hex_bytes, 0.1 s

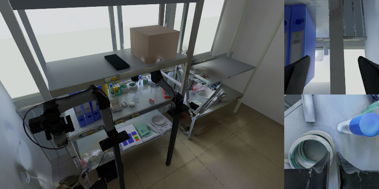R -61 819 1397, 17 75 65, 99 -10 -13, 12. L -499 668 620, -27 87 40, -85 -2 -52, 87. Camera 901, 0 58 82, 100 0 0

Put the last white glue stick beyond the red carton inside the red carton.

7FE86681577086B88DC08800800800800800800000
